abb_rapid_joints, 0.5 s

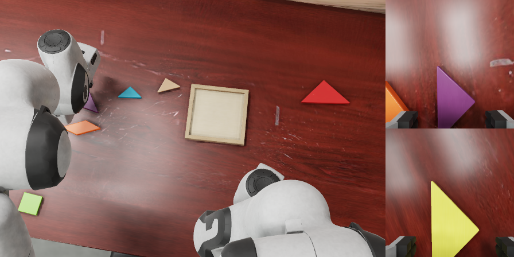R joints 13 11 0 -168 4 178 -15, 313 -157 51, 0 0 -100, 93 -36 0, 78. L joints 6 30 4 -126 -5 155 -22, 534 322 47, -2 0 -100, 99 -16 -2, 64. Camera 91 -64 1226, 33 6 -94, 19 -98 0
T_ROB_R: MoveAbsJ [13.1,10.5,-0.3,-167.8,3.8,178.0,-14.8], vmax, fine, tool0;
T_ROB_R: g_MoveTo 78.0;
T_ROB_L: MoveAbsJ [5.9,30.2,4.1,-126.2,-5.1,155.4,-21.9], vmax, fine, tool0;
T_ROB_L: g_MoveTo 64.4;

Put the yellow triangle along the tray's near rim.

T_ROB_R: MoveAbsJ [11.5,18.0,1.1,-165.8,3.9,183.6,-15.1], vmax, fine, tool0;
T_ROB_L: MoveAbsJ [6.3,34.5,3.4,-124.5,-5.6,158.7,-21.5], vmax, fine, tool0;
T_ROB_L: g_MoveTo 64.6;
